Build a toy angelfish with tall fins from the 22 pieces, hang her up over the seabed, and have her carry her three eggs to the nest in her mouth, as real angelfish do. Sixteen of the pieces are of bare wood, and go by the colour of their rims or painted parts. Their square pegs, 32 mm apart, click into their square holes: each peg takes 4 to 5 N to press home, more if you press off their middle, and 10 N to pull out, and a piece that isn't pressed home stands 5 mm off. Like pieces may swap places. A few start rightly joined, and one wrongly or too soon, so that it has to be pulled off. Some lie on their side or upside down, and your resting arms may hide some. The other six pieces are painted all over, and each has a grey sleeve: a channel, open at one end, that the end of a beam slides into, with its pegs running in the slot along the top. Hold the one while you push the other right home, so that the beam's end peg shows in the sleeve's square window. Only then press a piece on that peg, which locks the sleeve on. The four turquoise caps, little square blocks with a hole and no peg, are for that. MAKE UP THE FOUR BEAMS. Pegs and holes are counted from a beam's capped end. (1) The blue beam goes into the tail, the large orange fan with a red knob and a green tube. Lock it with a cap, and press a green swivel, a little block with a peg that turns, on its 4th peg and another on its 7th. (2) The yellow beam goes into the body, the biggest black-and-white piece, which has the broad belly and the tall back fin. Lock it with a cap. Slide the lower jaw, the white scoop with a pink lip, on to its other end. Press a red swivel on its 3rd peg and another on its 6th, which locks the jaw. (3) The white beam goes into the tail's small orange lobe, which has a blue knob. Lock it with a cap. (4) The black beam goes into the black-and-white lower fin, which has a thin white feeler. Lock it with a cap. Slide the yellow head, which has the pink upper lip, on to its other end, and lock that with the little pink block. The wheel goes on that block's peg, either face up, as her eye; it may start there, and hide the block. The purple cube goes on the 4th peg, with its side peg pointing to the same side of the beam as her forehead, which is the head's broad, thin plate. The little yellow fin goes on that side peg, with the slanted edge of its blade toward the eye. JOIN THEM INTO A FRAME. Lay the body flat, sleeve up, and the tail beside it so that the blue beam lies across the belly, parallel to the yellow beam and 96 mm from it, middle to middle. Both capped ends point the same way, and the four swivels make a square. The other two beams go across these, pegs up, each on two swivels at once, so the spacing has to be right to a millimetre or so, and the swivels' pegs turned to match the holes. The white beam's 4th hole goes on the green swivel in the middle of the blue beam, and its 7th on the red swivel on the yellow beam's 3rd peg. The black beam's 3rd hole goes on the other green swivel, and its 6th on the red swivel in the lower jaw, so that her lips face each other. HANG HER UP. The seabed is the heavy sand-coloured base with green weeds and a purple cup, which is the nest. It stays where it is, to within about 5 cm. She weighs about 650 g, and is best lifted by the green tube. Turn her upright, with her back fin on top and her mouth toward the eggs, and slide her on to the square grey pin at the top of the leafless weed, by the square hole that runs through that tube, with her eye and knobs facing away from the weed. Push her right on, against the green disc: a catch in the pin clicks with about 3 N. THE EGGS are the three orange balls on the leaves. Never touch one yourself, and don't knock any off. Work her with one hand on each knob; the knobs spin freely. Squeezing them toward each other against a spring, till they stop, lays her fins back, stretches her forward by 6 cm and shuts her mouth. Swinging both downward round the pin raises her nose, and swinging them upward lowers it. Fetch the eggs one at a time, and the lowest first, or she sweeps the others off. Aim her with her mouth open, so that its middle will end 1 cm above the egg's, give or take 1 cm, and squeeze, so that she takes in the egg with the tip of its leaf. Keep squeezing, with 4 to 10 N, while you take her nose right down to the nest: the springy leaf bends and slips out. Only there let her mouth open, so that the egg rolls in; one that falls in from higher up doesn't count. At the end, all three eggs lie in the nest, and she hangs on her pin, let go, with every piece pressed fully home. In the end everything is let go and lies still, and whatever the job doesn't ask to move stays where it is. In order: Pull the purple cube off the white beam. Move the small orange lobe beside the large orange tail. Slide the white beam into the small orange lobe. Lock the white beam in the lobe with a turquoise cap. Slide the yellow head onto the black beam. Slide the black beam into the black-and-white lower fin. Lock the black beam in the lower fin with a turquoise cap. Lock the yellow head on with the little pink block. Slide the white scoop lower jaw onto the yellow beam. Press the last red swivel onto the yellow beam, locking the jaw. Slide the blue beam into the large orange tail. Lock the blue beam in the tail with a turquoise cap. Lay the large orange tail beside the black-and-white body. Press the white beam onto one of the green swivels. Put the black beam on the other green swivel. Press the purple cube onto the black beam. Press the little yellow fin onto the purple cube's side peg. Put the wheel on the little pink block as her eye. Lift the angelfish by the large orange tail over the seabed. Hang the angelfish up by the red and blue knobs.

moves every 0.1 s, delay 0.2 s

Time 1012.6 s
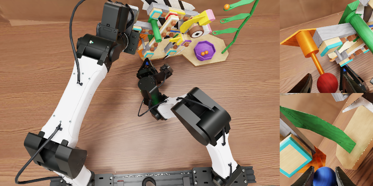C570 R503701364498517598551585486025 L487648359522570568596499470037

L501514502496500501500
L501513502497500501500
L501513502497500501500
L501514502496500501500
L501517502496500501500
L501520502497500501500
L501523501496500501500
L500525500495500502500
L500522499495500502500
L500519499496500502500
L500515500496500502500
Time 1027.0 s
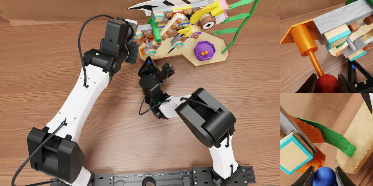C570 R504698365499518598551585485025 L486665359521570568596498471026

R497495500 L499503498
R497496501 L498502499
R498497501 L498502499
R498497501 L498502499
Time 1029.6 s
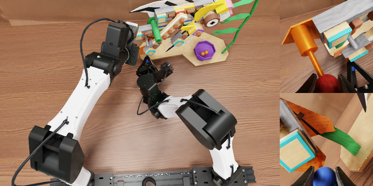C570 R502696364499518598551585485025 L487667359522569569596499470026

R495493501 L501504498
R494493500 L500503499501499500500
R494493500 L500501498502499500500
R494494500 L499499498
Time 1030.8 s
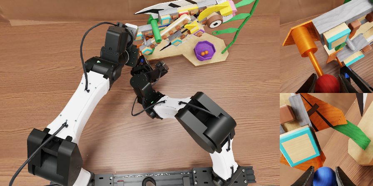C570 R497692363499518598551585485025 L487666359523565573595499470026

L499496498
L499496499
L499496499
L499496498
L499495499
L499496498
L499496498
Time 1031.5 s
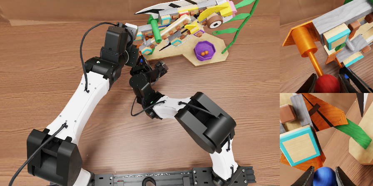C570 R497692363499518598551585485025 L487666359523565573595500470026

R501500502 L499496498
R501500502 L499496499
R501500502 L499496499
R501501502 L499496498
R502501502 L499496498
R501501501 L499493498
R499501501 L499491498502500498500
R498501501 L499489499503500498500
R497501501 L499487498503500498500
R496500501 L499486498504499498500
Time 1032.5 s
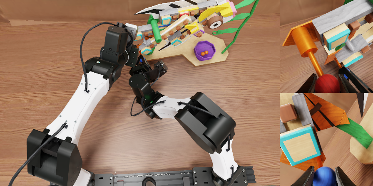C570 R496691363498518598551585486025 L487666359523564573595500470026

R494499500 L499484498504499497500
R493499500 L499483498504499497500
R492498500 L499482498505500497500
R492497500 L499481498505500496500
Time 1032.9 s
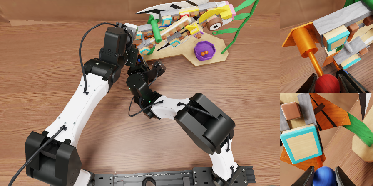C570 R494690362499518598551585485025 L486664359523562575595501470026

R491496500 L500480498505500496500
R489495499 L500478498505499496500
R487493499 L500476498506499496500
R487492499 L500477498506499496500
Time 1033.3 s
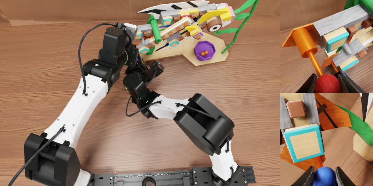C570 R493690362501519598553583483025 L486664359523560576595501470026

R486491499501497502500 L500478498505499496500
R487491499502497503500 L500478498505499496500
R487492499502496503500 L500478498505499496500
R487492499502496503500 L500478498504499496500
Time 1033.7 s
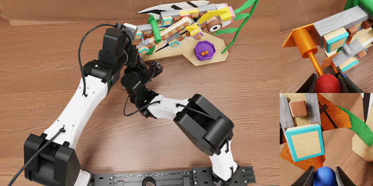C570 R493690362503519598554583482025 L486663359524560577595501470026

R487492499502496504500 L500478498504499497500
R487492499502496504500 L500477498504499497500
R487492499502496504500 L500476499505499496500
R487492499502496504500 L500476499505499496500
R487492499502496503500 L500477499505499496500
R487493499502496503500 L500478498504499497500
R488493500502497503500 L500478498504499497500
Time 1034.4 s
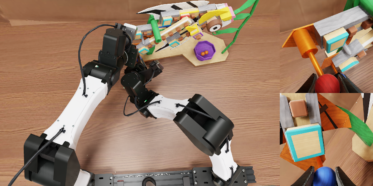C570 R493689362503519598553583482025 L486663359524559577595501470026

R489493500501497503500 L499477498505499496500
R495498500 L500481499504499497500
R500502501 L501487499502500497500
R502504501 L501489499501500497500
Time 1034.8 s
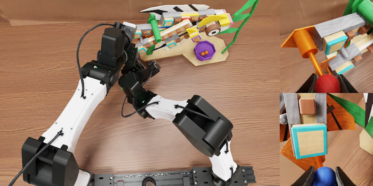C570 R489686361500517599551585486025 L486660359524557579595501470026

R502504501 L501489499501500497500
R502504501 L501489499501500497500
R502504501 L502489499501500497500
R502504501 L501489499501500497500
R502504501 L501489499501500497500
R502504501 L502489499501500497500
R502504501 L501489499501500497500
R502504501 L501489499501500497500
R502503501 L502489499501500497500
R502503501 L502489499501500497500
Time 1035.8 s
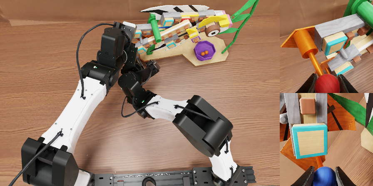C570 R489687362499517599550585486025 L486660359524557579595501470026

R502503500 L501489499501500497500
R502503500 L501489499501500497500
R502503500 L501489499501500497500
R499500499 L502486499
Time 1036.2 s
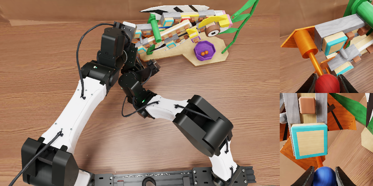C570 R488687362499517598550585486025 L486660359524557579595501470026

R496497499 L502484499
R493493498 L502481499
R491489498 L503479499500500498500
R489485497 L504478499
R488483497 L504479500
R490481497 L503482500
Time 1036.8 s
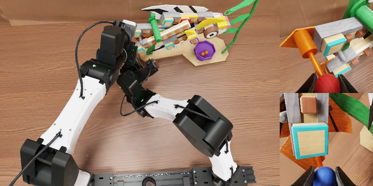C570 R487687362498520598552584484025 L486657359524557579595501470026

R490480497503501501500 L502483501
R491479497503501501500 L503483501499498498500
R491478497503502501500 L503483501498498498500
R491476497503502501500 L504483501499498498500
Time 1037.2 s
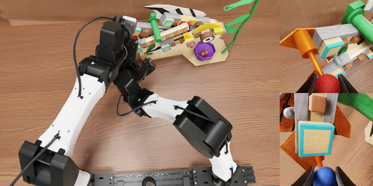C570 R484684361497520598552584484025 L487653359525557578595501469026

R492475497503502502500 L505483501500498497500
R492474497503502502500 L506483501500498497500
R493473497503502503500 L506483501499498497500
R493472497504502503500 L507482501499498497500
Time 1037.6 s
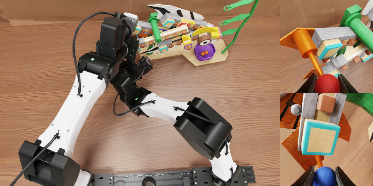C570 R481681361497521598554583484025 L488650359524558577595502469026

R494472497504502503500 L507483502499498497500
R494470497504503502500 L508483502500498497500
R495469497504503502500 L509482502500498496500
R496469497504503503500 L509483502500498496500
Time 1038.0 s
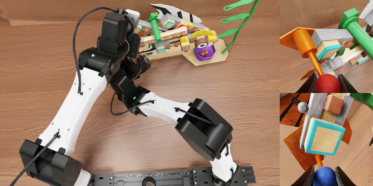C570 R479679360497521598554583484025 L488648360524560576595502469026

R497470498504503503500 L509484502500498496500
R498470498505503503500 L509484502500498496500
R498469498505503503500 L509484503500497495500
R499469498505503503500 L509485503500497495500
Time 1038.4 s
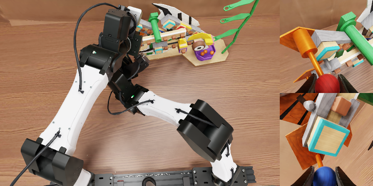C570 R478676360497522598554582484025 L490646360523561576595503469026

R500468498505503503500 L509485503500497495500
R501471498505504503500 L509487502500498495500
R501472499505504503500 L508488502501498495500
R502475499505504504500 L507489502501498494500
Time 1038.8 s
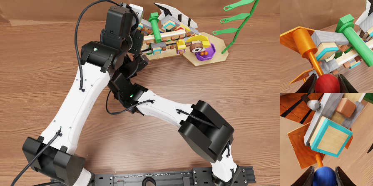C570 R477674360496522597555582484025 L490645360522562575595504469026

R502477499505504504500 L506490502501497495500
R502477499505504504500 L506490502501497495500
R502477499505504504500 L506490502501498494500
R503477499505504503500 L507490502501498494500
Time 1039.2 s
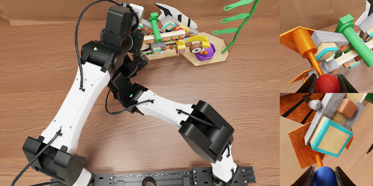C570 R477674360496522597554582483025 L490645360522562575595504469026

R502477499505504503500 L507491501501498495500
R502478499505504503500 L506491501500498495500
R502478499505503503500 L506491501500498495500
R502478499505504503500 L506490502501498495500
R502478499505504503500 L506489502501498495500
R503478499505504503500 L506489502501498495500
R502478499505504503500 L506489502501498495500
R502478499505504503500 L506489502501498495500
R502477499505504503500 L506490502501498495500
R503478499505504503500 L506490502501498495500
R503478499505504503500 L505492501501498496500
R503478499505504503500 L504493501501498496500
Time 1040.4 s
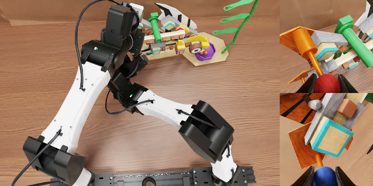C570 R477673360496522597554582484025 L491644360522562575595503469026

R503478499505504503500 L504493501501498496500
R503478499505504503500 L504493501501499496500
R503479499505503503500 L504493501501499496500
R503481499504503503500 L504493501501499496500
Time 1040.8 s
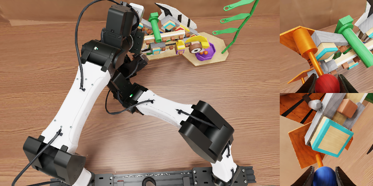C570 R477672360496521598554583484025 L491644360522562575595502470026

R503487499503503502500 L504493501501499496500
R503492500502503501500 L504493501501499497500
R503494500 L504493501501499497500
R503495500 L504493501501499497500
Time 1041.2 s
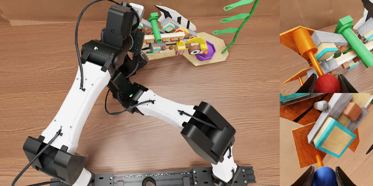C570 R477669360497519598552584485025 L491644360523562575595502470026

R503496500 L503494501501499497500
R503496500 L503494501501499497500
R503496500 L503494501
R503496500 L503494501
R503496500 L503494501
R503496500 L503494501
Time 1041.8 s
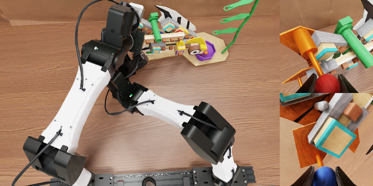C570 R476669360497519598552584485025 L491644360523562575596501471026

R503496500 L503494501
R503497500 L503495501
R503498500 L502495501
R503498500 L502496501
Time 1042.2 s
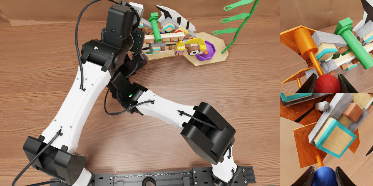C570 R476668360497518598552584486025 L491644360523562575596500472026

R503498500 L502496500
R503499500 L502496500
R503499501 L502496500
R503500501 L502496500
R503500501 L502496500
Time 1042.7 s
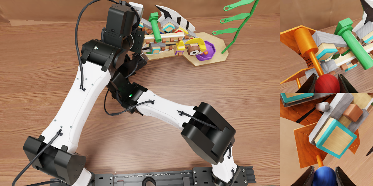C570 R476668359498518598551585486025 L491644360523562576596499472026

R503500501 L502496500
R503500501 L502496501
R502508501 L502496500
R502516501 L502496500
R503524501 L502496500
R504533501 L502497500
R505536501498500497500 L502497500
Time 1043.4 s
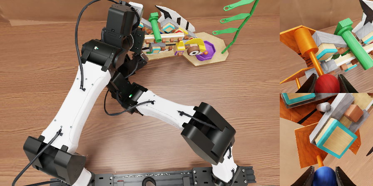C570 R476667359498516599550586487025 L491644360523561576596499472026

R505539501497500495500 L502497500
R506541501496500494500 L502497500
R506544502495500493500 L502497500
R507546502495500493500 L502497500
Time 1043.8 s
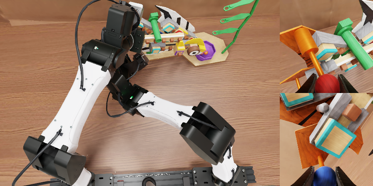C570 R476667359497513599546588490025 L491644360523561576596499472026

R507549502495500492500 L502497500
R508551502494500491500 L502497500
R509554502493500490500 L502497500
R510556503493500490500 L501497500
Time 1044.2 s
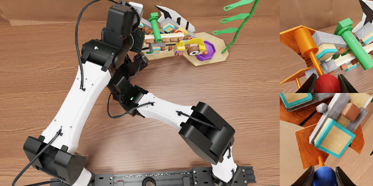C570 R476667359497511599543590491025 L491644360523561576596499472026

R511558503492500489500 L501497500
R511560503492500489500 L501497500
R512561503492500489500 L501497500
R512559503492500489500 L501497500
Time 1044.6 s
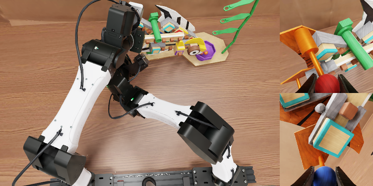C570 R477668359496511599542590492025 L491644360523561576596499472026

R512556503492500488500 L502497500
R510550503492500488500 L501497500
R508547502492500489500 L501497500
R508544502492500489500 L501497500
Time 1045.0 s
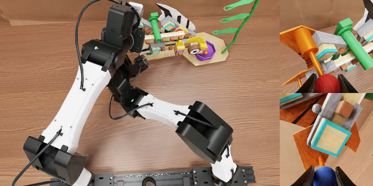C570 R477670359496511599543590492025 L491644360522561576596499472026

R508541503492501489500 L501497500
R508540504493501490500 L501497500
R507537504493501491500 L501497500
R507536504494501491500 L501497500
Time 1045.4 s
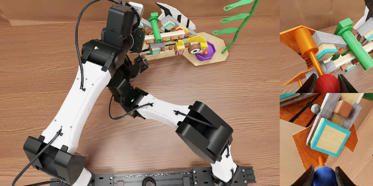C570 R477671359496512599545589491025 L491644360522561576596499472026

R507535504494501492500 L501497500
R507534504495501492500 L501497500
R507534504495501492500 L501497500
R507534504495501492500 L501497500
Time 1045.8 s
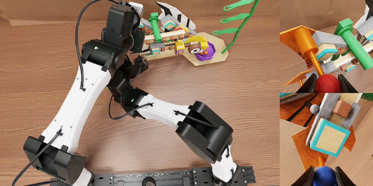C570 R477672359496513599545589490025 L491644360522561576596499472026

R507534504495501492500 L501498500
R507534504494501492500 L501498500
R507534504494501492500 L501498500
R507534504495501492500 L501498500
R507533504495501493500 L501498500
R507534504495501493500 L501498500
R507534504495501493500 L501498500
R500500500500500500500 L500500500
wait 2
R500503500
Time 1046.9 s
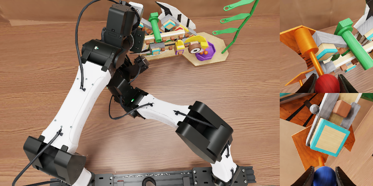C570 R477672359496513599545589490025 L491644360522561576596499472026

R501503500
R501503500
R501507502497500496500 L500500500
R502511503495501493500 L500499499
R503514503496500494500
R503518502498500496500 L500499499499501500500
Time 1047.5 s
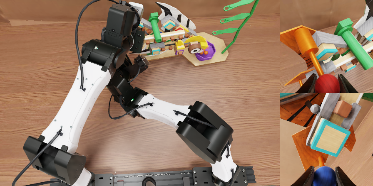C570 R477672359497515599547587488025 L491644360522561576596499472026

R504521502498500497500
R506526502497500496500
R507531502496500495500
R508536502496499495500 L500499499
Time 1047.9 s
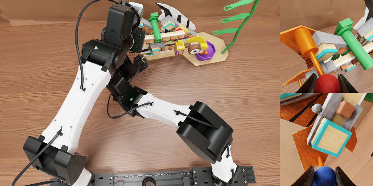C570 R477671359497513599546588489025 L491644360522561576596499472026

R510540502496499494500 L500499500499501500500
R511544502495499493500 L499499500
R512548503494500491500 L499500500
R513550503493500491500 L499500500499500500500
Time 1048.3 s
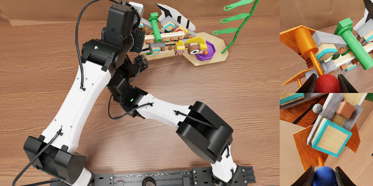C570 R477670359497511599543590492025 L491644360522562575596500472026

R513553503493500490500
R514556503492500490500
R515558503492500489500
R516560504492500489500
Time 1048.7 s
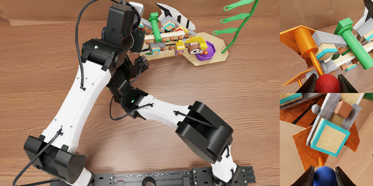C570 R477671359496510599542591493025 L491644360522562575596500472026

R517561504492500489500 L499500499498500500500
R519561504492500488500 L498501500
R521561505492501488500
R522560505492502488500
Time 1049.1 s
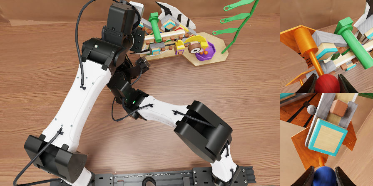C570 R477673358494509599541591494025 L491644360522563574596500472026

R524560506492502488500
R525559506492502488500 L498501500
R526558506492503488500 L498501500
R526556506492504488500 L498501500
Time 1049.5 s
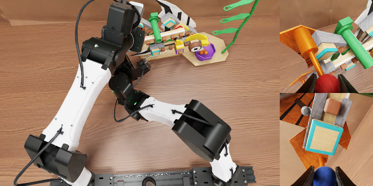C570 R478677358492510599541591495025 L491644360523563574596499471026

R527554506492504489500 L498501500499500501500
R528553507492504489500 L498501500
R528553507492504489500 L498501500
R529553507493504489500 L498502500499499501500
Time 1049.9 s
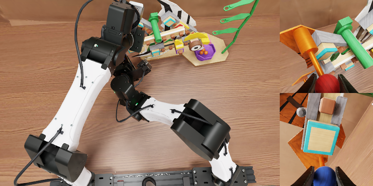C570 R479679358491510599542591494025 L491644360523564574596499471026

R530552507493505489500 L498502500
R531553507492505488500 L498502500
R530550507493506489500 L498502500
R529548507493506489500 L498502500
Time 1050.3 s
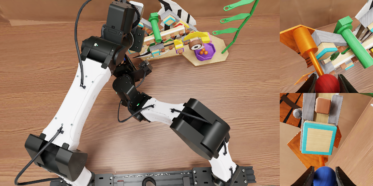C570 R479680358490511599542591495025 L491644360523564573596499471026

R529547507493506489500 L498501500
R529546507493506489500 L498502500
R529546507493506489500 L498501500
R528546507493506489500 L498502500
